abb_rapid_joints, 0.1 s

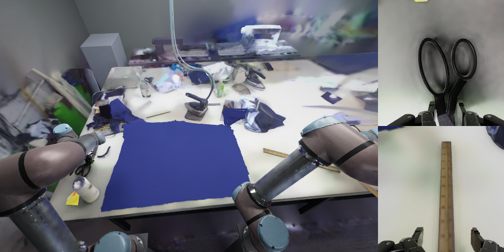R joints 18 -58 86 -96 -71 40, 381 -780 71, 20 43 -88, 91 -42 0, 70. L joints 110 -62 102 -130 -90 40, 518 635 23, 0 -1 -100, 34 94 -1, 34. Camera -103 14 969, 67 -4 -74, -8 -100 -2
T_ROB_R: MoveAbsJ [18.0,-58.1,86.5,-96.4,-71.1,39.9], vmax, fine, tool0;
T_ROB_R: g_MoveTo 69.9;
T_ROB_L: MoveAbsJ [110.3,-61.8,101.8,-129.5,-89.9,40.5], vmax, fine, tool0;
T_ROB_L: g_MoveTo 34.2;

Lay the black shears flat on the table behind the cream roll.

T_ROB_L: MoveAbsJ [110.3,-61.4,101.8,-129.8,-89.9,40.5], vmax, fine, tool0;
T_ROB_L: g_MoveTo 0.3;
